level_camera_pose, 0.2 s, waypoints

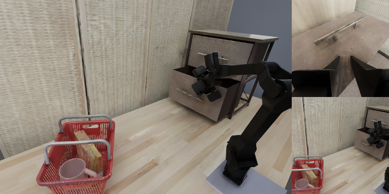R 331 327 812, 9 61 78, -48 -66 58, 21. Camera 536, 2 45 89, 100 -6 0
R583582453509561578452434558021

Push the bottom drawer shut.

R593581462512560579452434558022
